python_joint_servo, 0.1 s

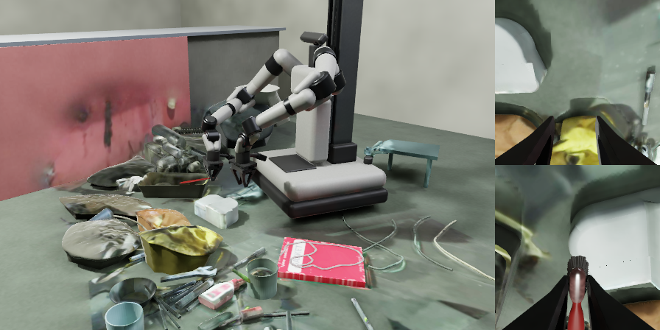R joints -36 29 -50 -85 -67 -53 -67, 436 -80 141, 6 -3 -100, -8 100 -4, 17. L joints -66 53 -83 -93 -35 -31 -53, 385 203 219, -1 0 -100, -34 94 0, 35. Camera 896 1711 876, -31 -89 -34, -94 33 0
right.servo_j([-0.620, 0.502, -0.866, -1.489, -1.175, -0.919, -1.171])
right.gripper.move(0.017)
left.servo_j([-1.149, 0.928, -1.441, -1.626, -0.615, -0.535, -0.929])
left.gripper.move(0.035)

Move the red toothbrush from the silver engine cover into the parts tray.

right.servo_j([-0.616, 0.548, -0.834, -1.498, -1.169, -0.893, -1.138])
right.gripper.move(0.000)
left.gripper.move(0.036)
